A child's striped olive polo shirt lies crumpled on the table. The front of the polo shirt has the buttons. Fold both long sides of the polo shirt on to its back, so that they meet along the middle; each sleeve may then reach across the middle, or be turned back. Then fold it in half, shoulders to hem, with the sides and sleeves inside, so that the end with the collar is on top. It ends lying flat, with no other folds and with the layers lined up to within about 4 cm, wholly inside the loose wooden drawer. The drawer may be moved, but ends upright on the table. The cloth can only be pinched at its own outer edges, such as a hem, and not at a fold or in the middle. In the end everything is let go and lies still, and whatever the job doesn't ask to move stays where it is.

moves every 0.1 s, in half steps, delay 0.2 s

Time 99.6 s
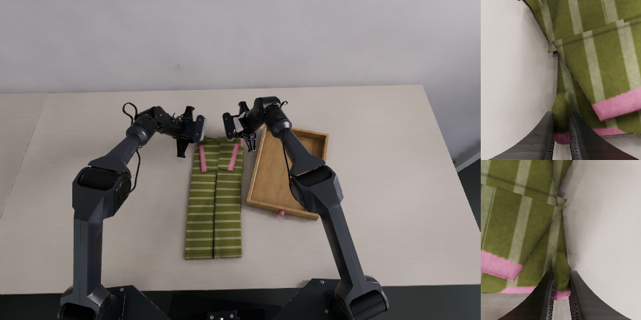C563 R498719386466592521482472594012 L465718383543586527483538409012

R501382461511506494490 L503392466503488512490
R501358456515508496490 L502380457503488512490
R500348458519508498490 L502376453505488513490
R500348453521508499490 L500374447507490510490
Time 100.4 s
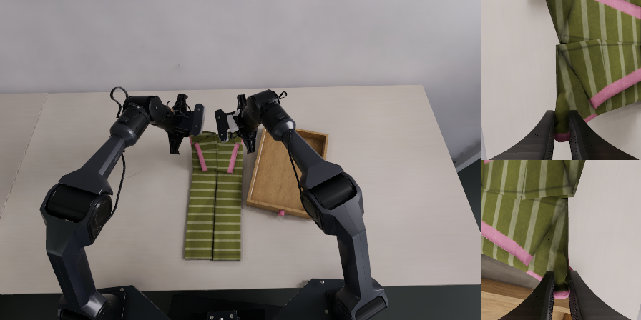C563 R499689370476592530484465592012 L464686370530590533487538408012

R505356438527504504490 L500372438516496503490
R506356436529504505490 L501374436521496503490
R506356436531502505490 L498374437523496502490
R507358437535502505490 L498372437527498499490
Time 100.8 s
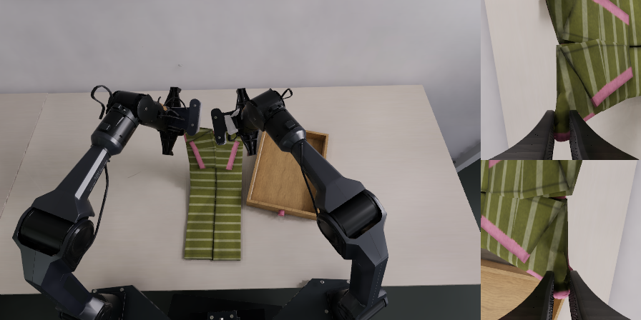C563 R499669361477588542484454588012 L464666360527588539488544411012

R508358435540500505490 L500372438529498498490
R508358435542500504490 L500372438534500498490
R507356437546500506490 L500372438536500499490
R507354442549500508490 L501372441540502499490
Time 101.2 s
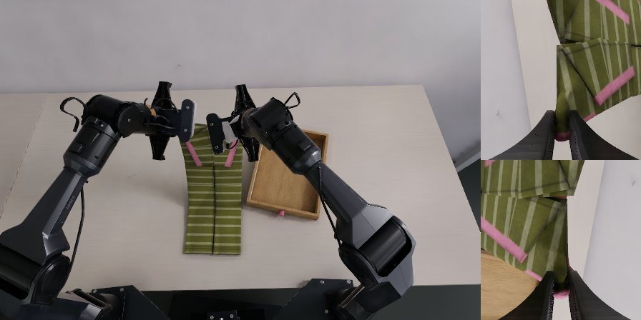C563 R499650350477580556483440578012 L465647349527582551488555418012

R509356442551500509490 L502372444541502497490
R510356445553500509490 L504370449544504496490
R512354446553500509490 L504368453545506494490
R517354449552498511490 L509362458547506493490
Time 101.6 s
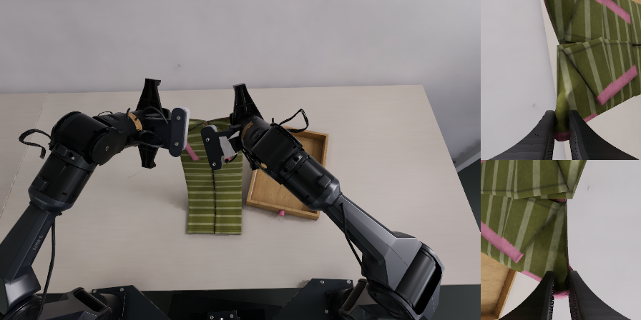C563 R499630340476564573481423561012 L465628339528571565485570430012

R522356448550498510490 L512358461548508492490
R537368458546502510490 L524366472544508492490
R551380466540504510490 L535378481540510490490
R570400478532508508490 L553398491535510492490
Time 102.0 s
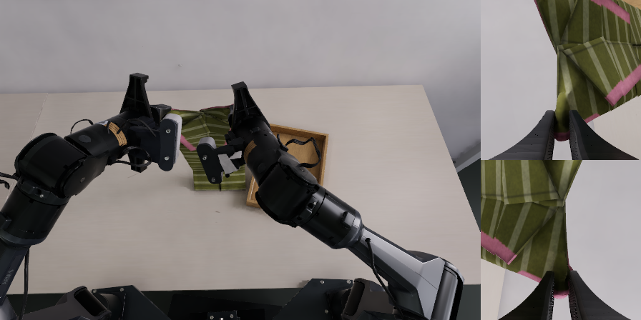C563 R499611332473542587481409538012 L467610332532556577482583447012

R584418486525510507490 L567418503530510492490
R595440491518512504490 L583442512523510493490
R603454493514514504490 L590456516519510493490
R584466495510512502490 L569466513514508493490
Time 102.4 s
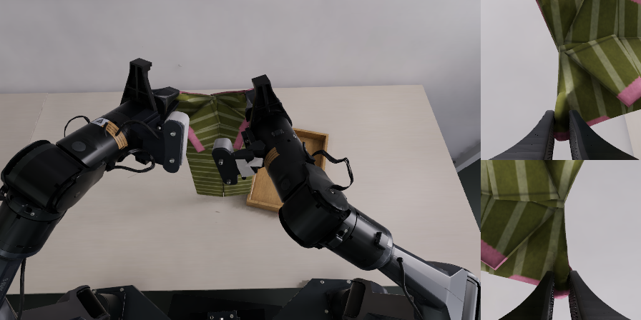C563 R507598329474527593483404523012 L475597330538542582481591462012

R585472489507510503490 L571470504514508493490
R589476484507510503490 L576472498515510492490
R576478485507508503490 L563470497513508491490
R581480478506510505490 L567472494513508491490
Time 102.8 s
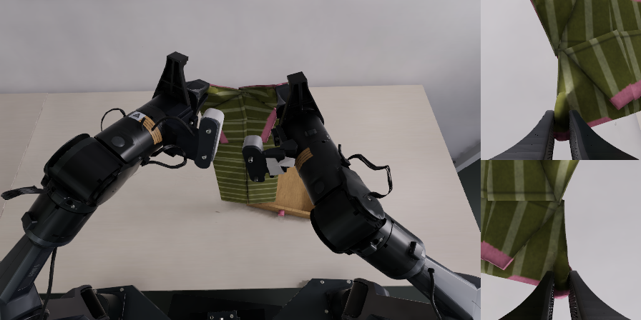C563 R519595328480524595483404520012 L488596331542539582478592468012

R586482472506510505490 L573472490513508491490
R575482476506508505490 L562474489511508490490
R575482477506508505490 L561476489511508490490
R569482479506508505490 L555474491511508492490
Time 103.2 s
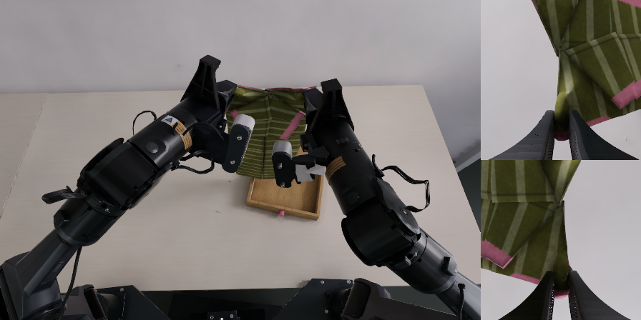C563 R530595325484522596484403520012 L499595330547535581477593472012

R566484478505508503490 L555472491511508490490
R553484481505506504490 L541474493509506491490
R547484484505504504490 L534474494509504491490
R544484485505504504490 L529474494509504491490
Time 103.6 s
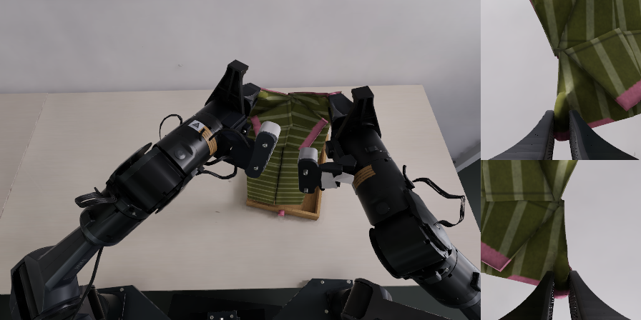C563 R538594323487521597485403519011 L507596329550533580477594475012

R540484486505504504490 L528474493509504491490
R534484485506502505490 L525474494509504491490
R531486486505502504490 L522474495509502491490
R533486487505502504490 L520474494509502491490
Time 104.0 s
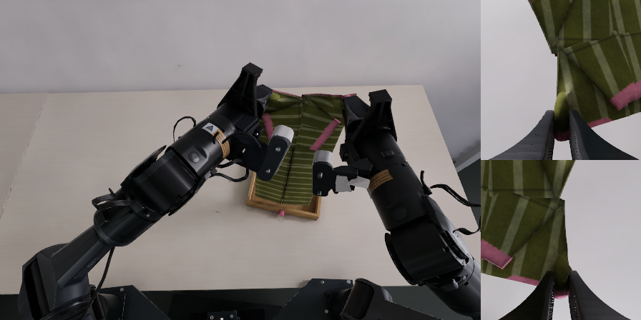C563 R543594321489520597484403519011 L512596328552532579477595477012

R532484488505502504490 L520472494507502490490
R530486488504502506490 L520472494507502490490
R521484488504500506490 L513474495506502492490
R516484490506500507490 L506476496505502494490
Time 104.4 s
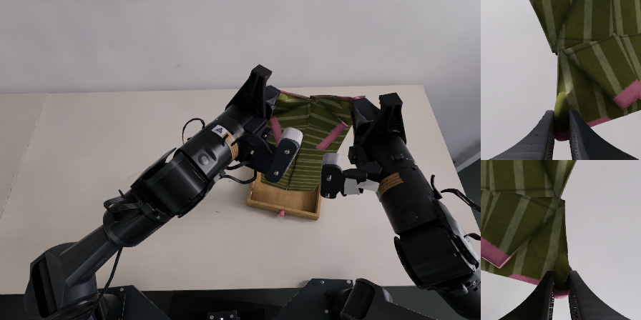C563 R546594320491520597484403519011 L515596328553531579477595478012

R512484493504500506490 L502478496505500494490
R511484492504500506490 L502478496505500494490
R512484493506500507490 L502480496505500494490
R512484493506500507490 L502480496505500494490
